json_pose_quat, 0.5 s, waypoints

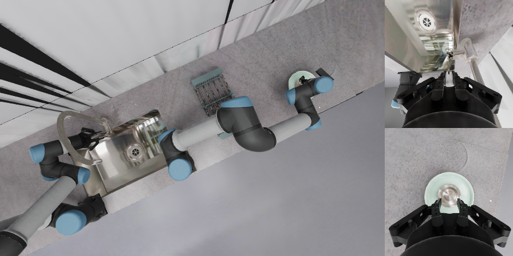R 112 -1177 312, 14 -37 -92, -94 -34 0, 44. L 351 22 384, 2 -71 -71, 100 -4 6, 17. Camera 83 -416 1422, 8 -3 -100, -43 -90 -1
{"right": {"position": [0.112, -1.177, 0.312], "rotation": [0.113, 0.801, -0.564, 0.165], "gripper": 0.044}, "left": {"position": [0.351, 0.022, 0.384], "rotation": [0.283, 0.672, 0.634, -0.256], "gripper": 0.017}}

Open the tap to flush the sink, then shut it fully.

{"right": {"rotation": [0.114, 0.802, -0.563, 0.162]}, "left": {"position": [0.346, 0.013, 0.372], "rotation": [0.269, 0.653, 0.654, -0.271]}}
